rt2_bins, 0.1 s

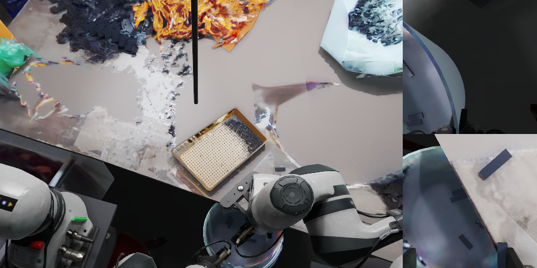R 123 -110 4, -5 4 -100, 84 -53 -6, 89. L 16 -44 -55, 29 -17 -94, -81 49 -34, 5. Camera 0 3 851, 38 10 -92, 27 -96 1

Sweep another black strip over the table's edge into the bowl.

0 133 128 137 128 128 122 0 128 128 128 128 128 128 255
